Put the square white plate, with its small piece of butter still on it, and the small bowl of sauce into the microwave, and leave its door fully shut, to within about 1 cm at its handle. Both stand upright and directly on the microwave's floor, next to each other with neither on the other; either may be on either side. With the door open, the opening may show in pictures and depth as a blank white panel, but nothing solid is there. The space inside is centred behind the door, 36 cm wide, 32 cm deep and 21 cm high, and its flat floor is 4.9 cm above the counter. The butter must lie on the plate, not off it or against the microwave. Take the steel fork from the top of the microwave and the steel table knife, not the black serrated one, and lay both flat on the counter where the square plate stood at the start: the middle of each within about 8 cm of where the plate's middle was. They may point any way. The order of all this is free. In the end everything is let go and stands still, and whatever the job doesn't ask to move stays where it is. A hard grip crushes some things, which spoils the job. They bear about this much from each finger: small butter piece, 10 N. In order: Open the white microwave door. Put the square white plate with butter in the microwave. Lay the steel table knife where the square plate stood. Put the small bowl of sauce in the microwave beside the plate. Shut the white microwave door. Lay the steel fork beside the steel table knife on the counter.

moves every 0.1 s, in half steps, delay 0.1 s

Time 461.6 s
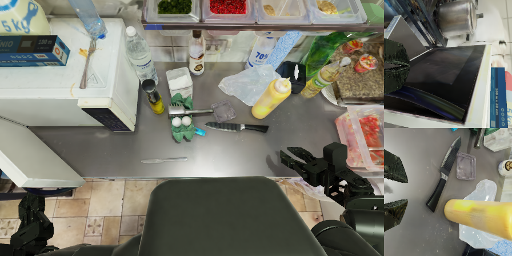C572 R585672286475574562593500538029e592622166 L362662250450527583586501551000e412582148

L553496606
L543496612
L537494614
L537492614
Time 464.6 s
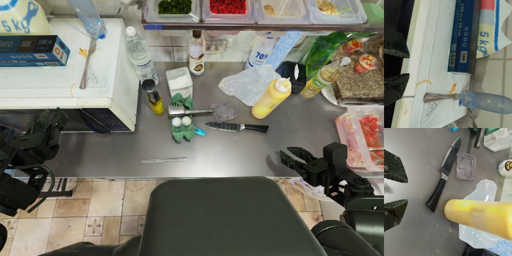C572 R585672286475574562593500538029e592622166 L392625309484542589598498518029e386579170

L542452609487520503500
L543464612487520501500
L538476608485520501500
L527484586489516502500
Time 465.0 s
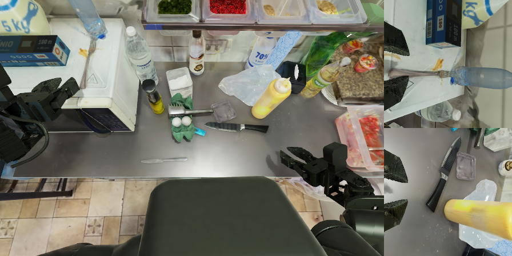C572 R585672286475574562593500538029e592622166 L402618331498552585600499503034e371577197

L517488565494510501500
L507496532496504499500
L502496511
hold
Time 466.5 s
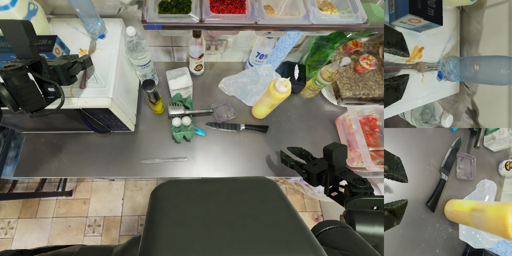C572 R585672286475574562593500538029e592622166 L405625355500556583600500500029e369580225

L503530513
L501516504500500500472
L502508500498500500472
L502504498498500500481
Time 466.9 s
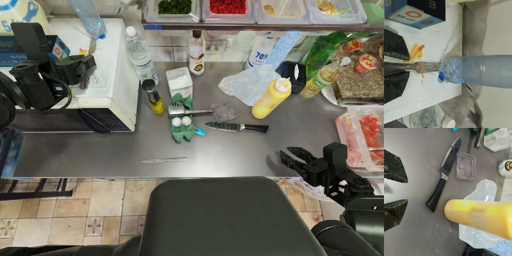C572 R585672286475574562593500538029e592622166 L405629357500556583600500500016e369581228

L502504498500500500489
L502504498500500500489
L502504498500500500489
L502482492
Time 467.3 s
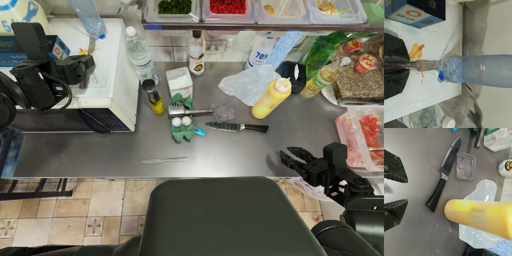C572 R585672286475574562593500538029e592622166 L405629357500556583600500501012e369581228

L501458488
L499438487
L498432491
L499456496
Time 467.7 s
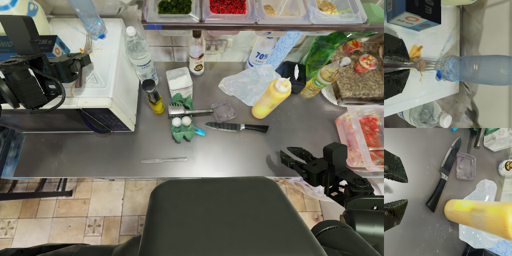C572 R585672286475574562593500538029e592622166 L405622354500557582600500501012e369580227

L500478502
L500494500
L500496502
L500496502
L500494502
L500496502
hold
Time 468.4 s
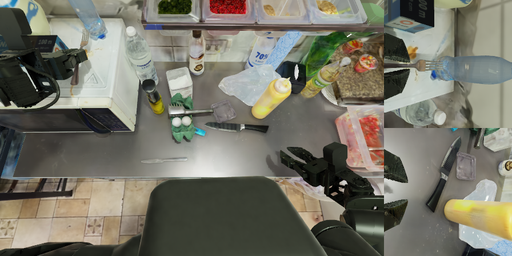C572 R585672286475574562593500538029e592622166 L405618354500556583600500501012e369579226

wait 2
L518496483500508500490
L536492467502516500490
L562490442504526501490
L582490424504534499490
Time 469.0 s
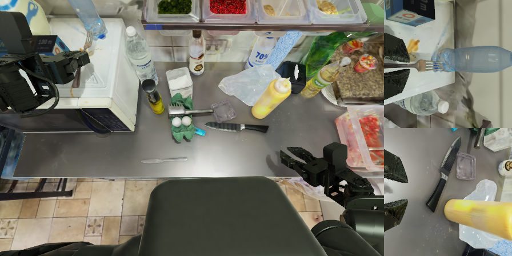C572 R585672286475574562593500538029e592622166 L411617350507555583600500492012e369579222

L591504411504538499490
L589514409504540501490
L589532409500542500490
L584542412498542500490
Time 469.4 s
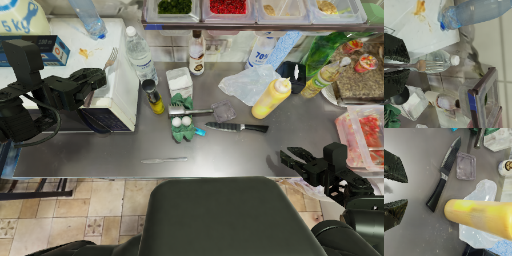C572 R585672286475574562593500538029e592622166 L430618332531552579593500463012e369579208

L576566414496542501490
L569582419496544501490
L556602422494542501490
L544612428493540503490
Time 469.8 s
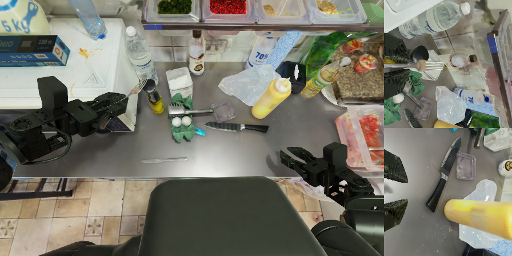C572 R585672286475574562593500538029e592622166 L445630316554553565576502435012e370580201

L533622431491540502490
L523626440492540500490
L514632446492540500490
L507634448492538500490
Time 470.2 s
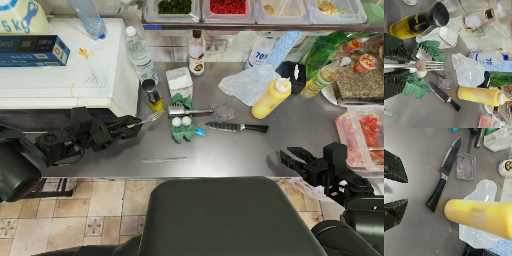C572 R585672286475574562593500538029e592622166 L452653304570555545552503415012e370582205

L498636451494540501490
L492636453496542501490
L489638465496530501490
L491640476496518501490
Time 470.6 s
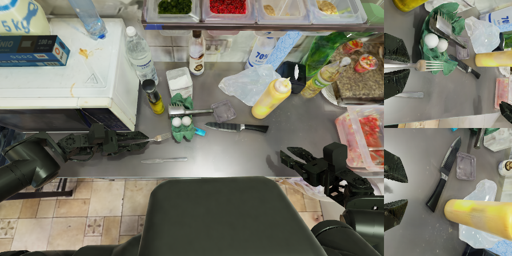C572 R585672286475574562593500538029e592622166 L452678295580555522525502403012e369588222

L494622480496510501490
L497600487495504503490
L498566491
L498540491
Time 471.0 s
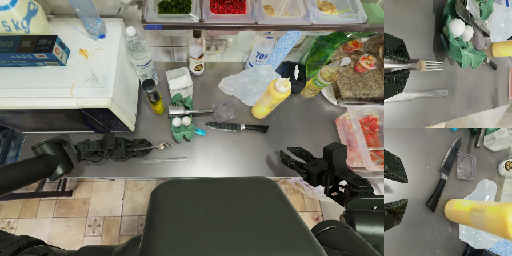C572 R585672286475574562593500538029e592622166 L452699293581556516519501402012e373596238

L497520495498498500515
L499510496498498500515
L501504496498500500513
L501504496498500500506
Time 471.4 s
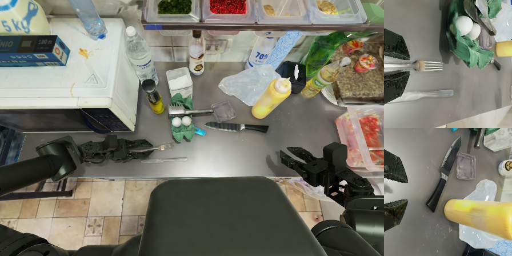C572 R585672286475574562593500538029e592622166 L452703293581556516520500402022e375599240

L500504498
hold
hold
hold
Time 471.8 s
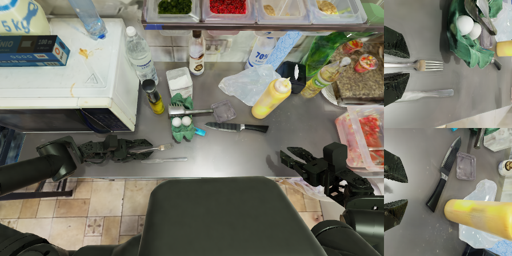C572 R585672286475574562593500538029e592622166 L452703293581556516520500402026e374598240

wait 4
L495484497
L491466496
L482442490502500500505
L479424483502500500505
L475414474502498500514
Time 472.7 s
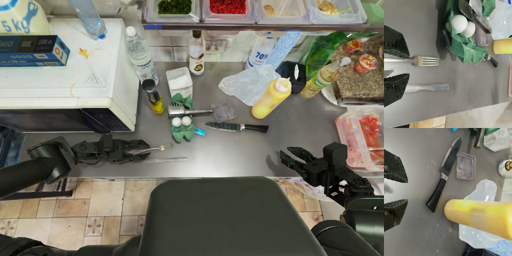C572 R585672286475574562593500538029e592622166 L449696289581556515519499402028e372594233

L477408466504498499512
L481426473504498499512
L487446485504498501507
L495470495
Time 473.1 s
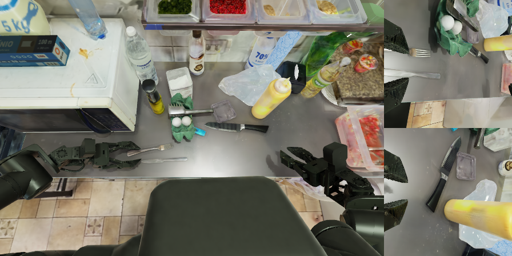C572 R585672286475574562593500538029e592622166 L445681282581556515519499402042e369587216

L500488502
L501496504
L499498504
L499498504
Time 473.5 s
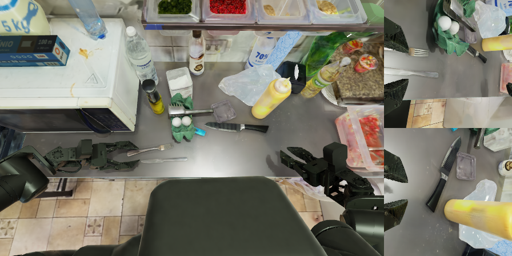C572 R585672286475574562593500538029e592622166 L444679282581556516520500402044e369585212

hold
hold
hold
hold
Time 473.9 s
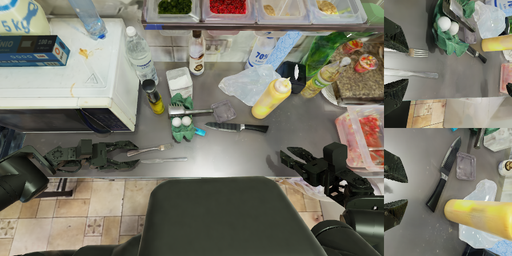C572 R585672286475574562593500538029e592622166 L444678282581556516519500402044e369585212

hold
hold
hold
hold
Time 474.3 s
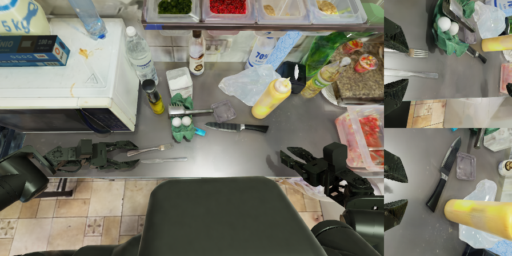C572 R585672286475574562593500538029e592622166 L444678282581556516520500402044e369585212

hold
hold
hold
